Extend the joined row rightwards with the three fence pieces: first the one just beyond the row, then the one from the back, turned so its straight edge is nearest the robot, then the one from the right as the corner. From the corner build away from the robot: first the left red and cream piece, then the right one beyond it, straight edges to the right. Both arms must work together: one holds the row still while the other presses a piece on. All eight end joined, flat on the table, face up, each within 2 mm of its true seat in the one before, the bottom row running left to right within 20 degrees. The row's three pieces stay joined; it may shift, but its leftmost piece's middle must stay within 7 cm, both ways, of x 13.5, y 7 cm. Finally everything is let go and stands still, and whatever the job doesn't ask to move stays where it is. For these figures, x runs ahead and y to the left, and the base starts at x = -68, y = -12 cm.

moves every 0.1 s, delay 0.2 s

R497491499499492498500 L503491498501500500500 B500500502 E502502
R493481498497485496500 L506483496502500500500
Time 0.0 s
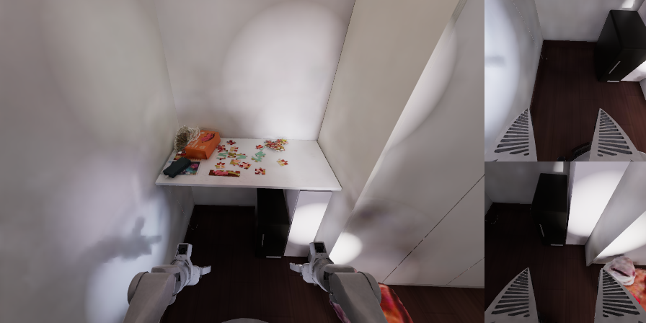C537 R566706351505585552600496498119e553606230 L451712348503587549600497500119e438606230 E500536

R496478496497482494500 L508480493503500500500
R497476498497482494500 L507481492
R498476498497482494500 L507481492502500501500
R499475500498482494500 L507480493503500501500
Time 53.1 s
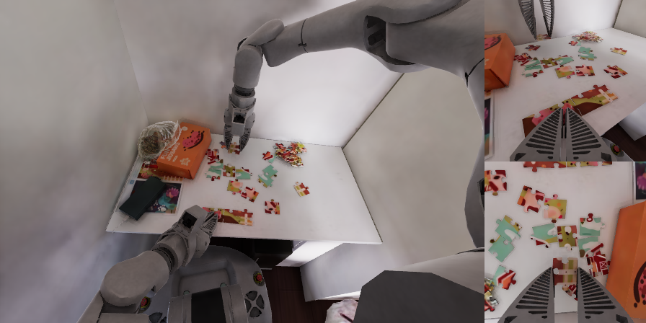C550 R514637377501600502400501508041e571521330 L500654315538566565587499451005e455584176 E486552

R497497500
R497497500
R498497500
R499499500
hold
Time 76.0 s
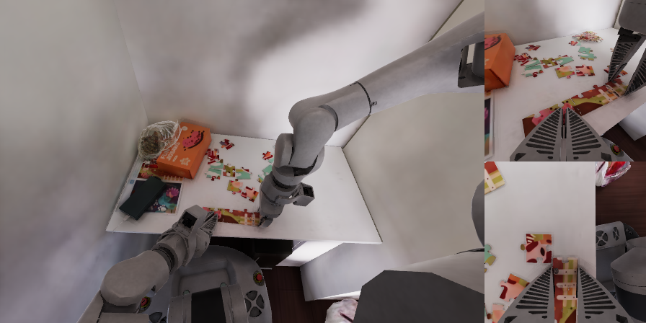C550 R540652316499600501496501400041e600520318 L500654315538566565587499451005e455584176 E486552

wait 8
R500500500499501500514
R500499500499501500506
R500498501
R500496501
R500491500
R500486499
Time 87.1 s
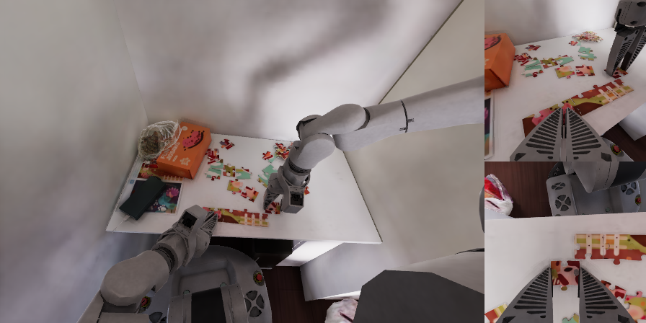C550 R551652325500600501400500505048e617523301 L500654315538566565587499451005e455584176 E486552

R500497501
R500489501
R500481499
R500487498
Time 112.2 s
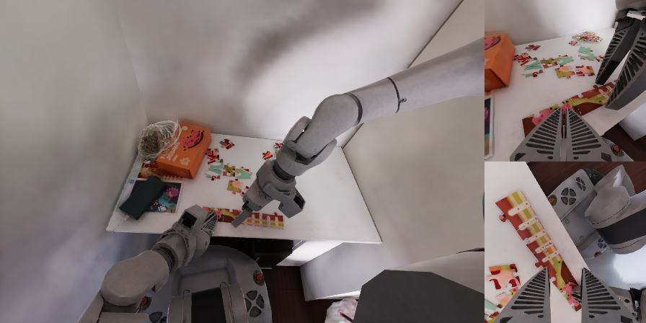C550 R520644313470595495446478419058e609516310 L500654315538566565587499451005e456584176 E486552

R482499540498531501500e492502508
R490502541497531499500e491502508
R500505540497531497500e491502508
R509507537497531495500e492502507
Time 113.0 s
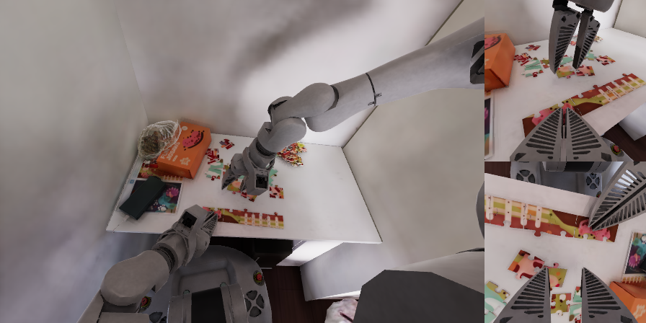C550 R515645338478597509403478494058e603517316 L500654315538566565587499451005e456584176 E486552

R526508507495522492500e494502505
R524507503495519492500e494502504
R520505501496516493500e495502504
R516504499496513495500e496502503
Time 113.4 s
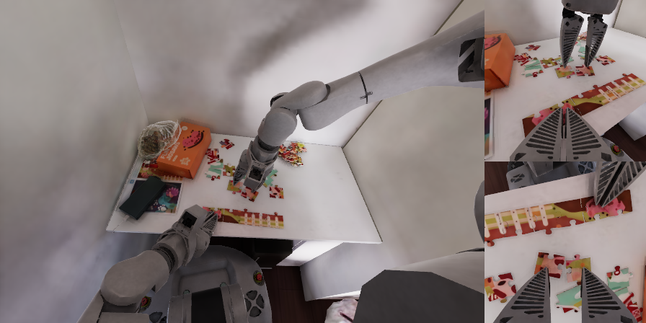C550 R526648341492600506405491529058e601518318 L500654315538566565587499451005e456584176 E486552

R512503499497510496500e497502502
R507502500499506497500e498501502
R502501501e498501501
hold
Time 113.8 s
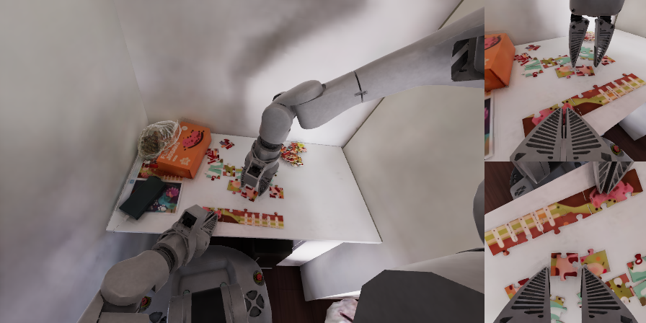C550 R532650340500600501411499545058e599519319 L500654315538566565587499451005e456584176 E486552

hold
hold
hold
hold
hold
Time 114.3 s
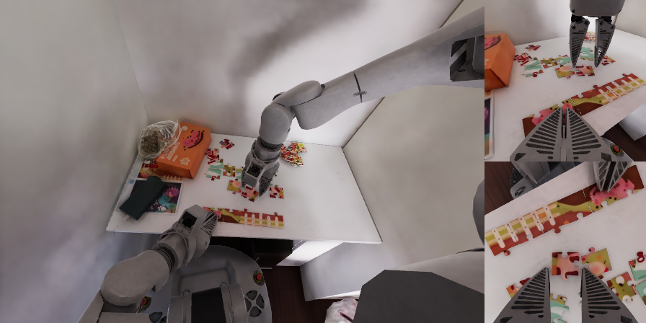C550 R532650340500600501411500546058e599519319 L500654315538566565587499451005e456584176 E486552

hold
R500501500
R500502500
R500503501
R499503502
R499502501
R499502501
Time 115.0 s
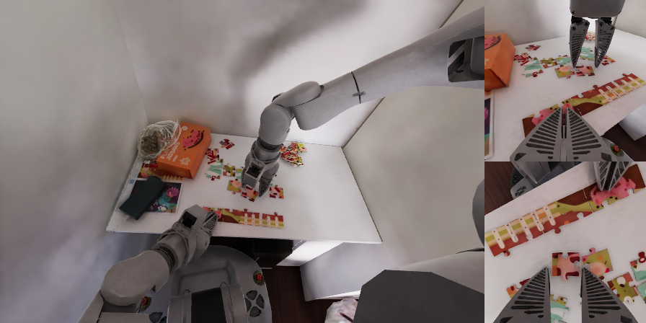C550 R532650340501600501411500546058e599519319 L500654315538566565587499451005e456584176 E486552

R499503501
R499504501
R499503501
R499502502
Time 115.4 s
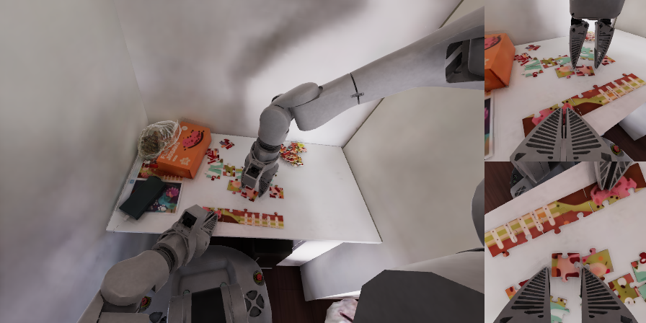C550 R532651339501600501411500546058e599520319 L500654315538566565587499451005e456584176 E486552

R499502502
R499502502
R499502503
R499502503
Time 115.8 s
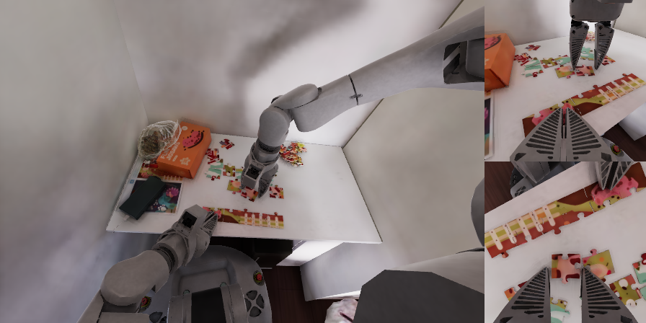C550 R532652339501600501411500546058e598520319 L500654315538566565587499451005e456584176 E486552

R500501501
R499501501
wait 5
R500500501500500500495
R500500500500500500495
R500501500500500500494
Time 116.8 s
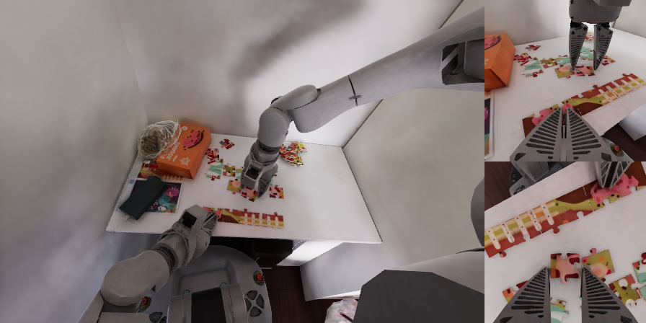C550 R532652340501600501411500546057e598520320 L500654315538566565587499451005e456584176 E486552

R501501501500500500494
R501500500
hold
hold
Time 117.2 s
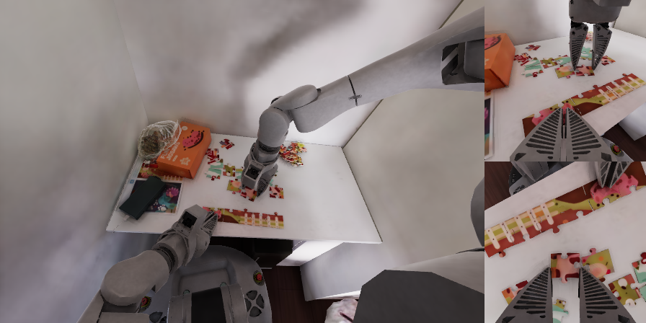C550 R532652340500600501411500546049e598520320 L500654315538566565587499451005e456584176 E486552

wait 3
R501501500500500500495
R501501500500500500495
R501501500500500500495
R500500500500500500508
hold
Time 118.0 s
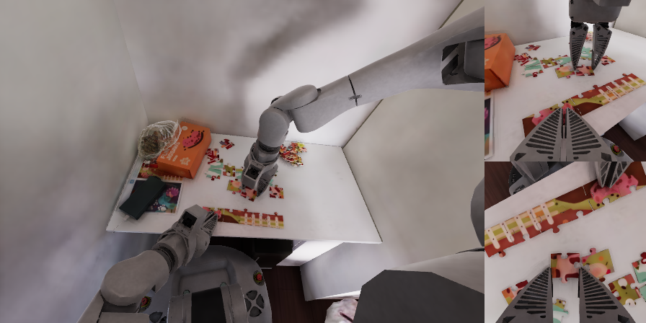C550 R532652340500600501411500546048e598520319 L500654315538566565587499451005e456584176 E486552

R501499500
R501497500
R501488500
R501482499
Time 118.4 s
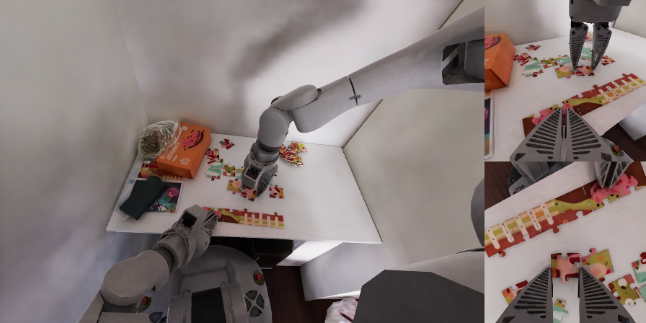C550 R532652340500600502411499546048e598520319 L500654315538566565587499451005e456584176 E486552

R501487499
R501496498
R501500497
R501500497
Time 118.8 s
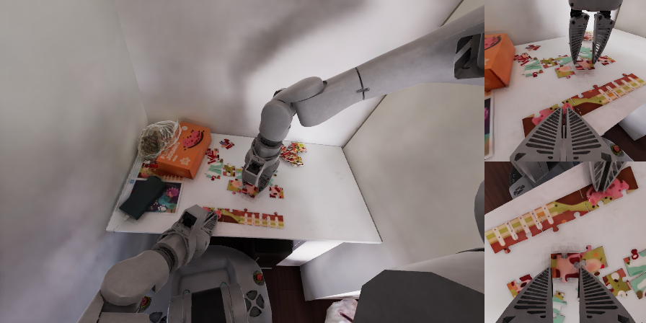C550 R531647341500600503411499546048e599518319 L500654315538566565587499451005e456584176 E486552

R501500497
R501500497
R501500498
hold
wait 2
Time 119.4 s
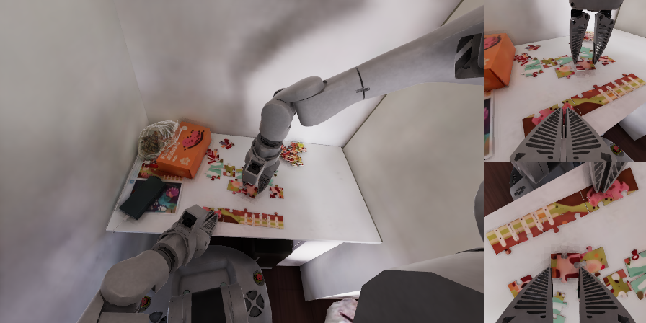C550 R532647340500600502411499546048e600518318 L500654315538566565587499451005e456584176 E486552

R503501499499498500500e503501498
R510501496500494501500e512502492
R519503494501489501500e522503484
R526503488500484501500e528505477
R531504483500482501500e531507471
R533505478500481501500e530509468
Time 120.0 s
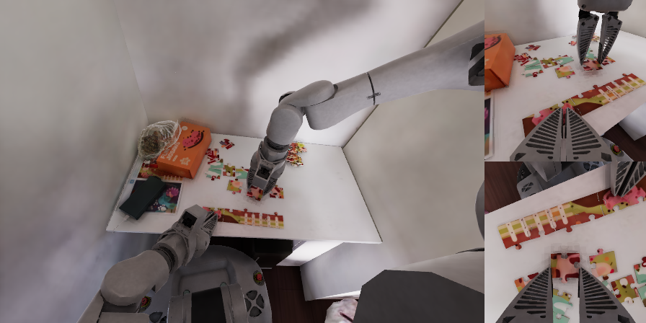C550 R538648338500600502406499534048e605519314 L500654315538566565587499451005e456584176 E486552

R530505478499483500500e526510469
R524504481499487499500e519509475
R515504487500492499500e511506484
R505502495500496500500e505502493
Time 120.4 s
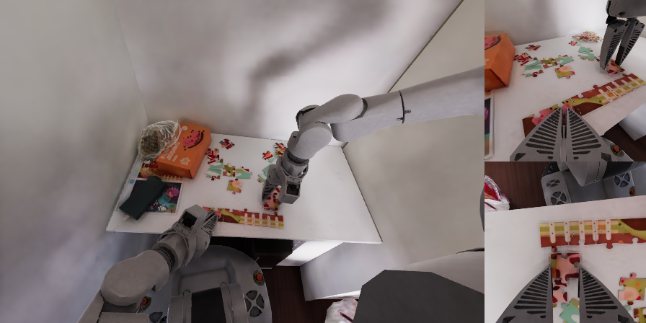C550 R551650330500600501400500509048e616522303 L500654315538566565587499451005e456584176 E486552

hold
R500500502
R500500503
R500500503
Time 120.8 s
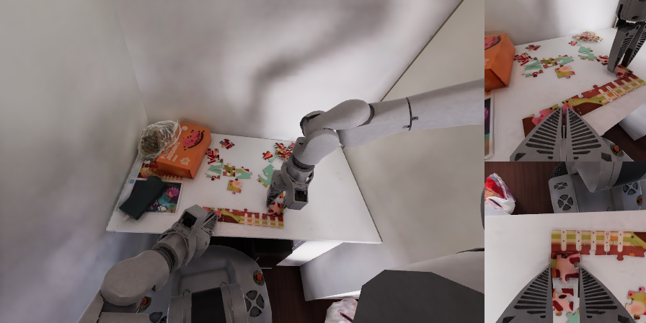C550 R554651327500600500400500504048e618523299 L500654315538566565587499451005e456584176 E486552

R500500502
hold
hold
hold
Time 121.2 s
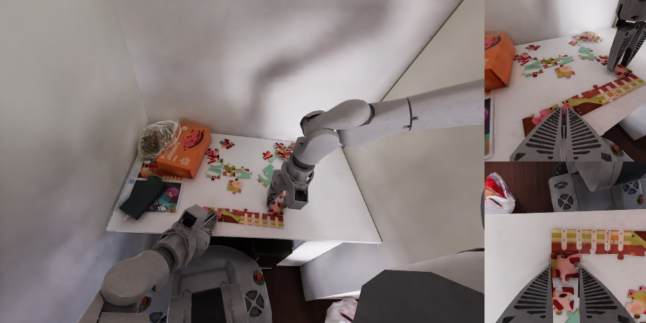C550 R554651327500600501400500504048e618523299 L500654315538566565587499451005e456584176 E486552

R500501501500501500500
R500502502
R499502501
hold
R499501500
hold
R499502500
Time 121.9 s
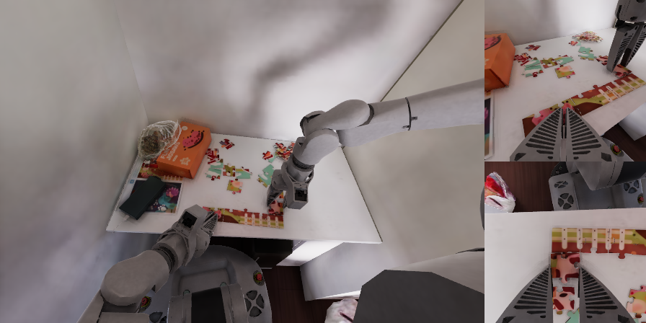C550 R554651327500600501400500504048e618523299 L500654315538566565587499451005e456584176 E486552

hold
hold
hold
hold
hold
R500501500
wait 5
R500500500500501500500
hold
hold
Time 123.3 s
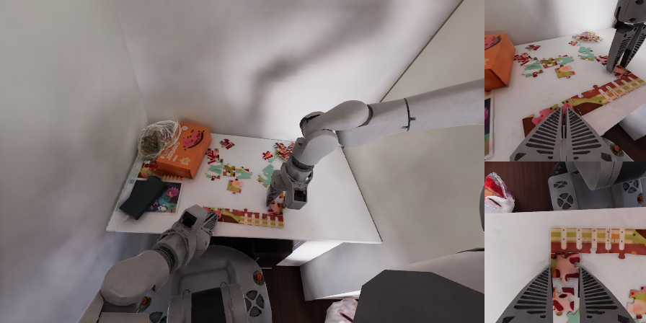C550 R554652328500600501400500505048e618523300 L500654315538566565587499451005e456584176 E486552

R500501499
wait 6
R500501501
hold
hold
R500501500
hold
hold
hold
hold
R500500500500500500514
R500500500500500500508
R500498500
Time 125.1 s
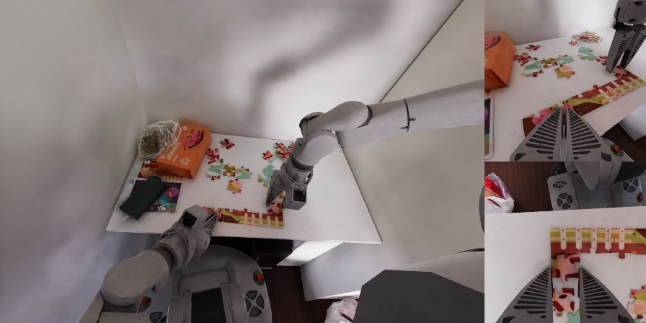C550 R554652327500600501400500505050e618523300 L500654315538566565587499451005e456584176 E486552

R500496501
R501487500
R501478499
R500485499
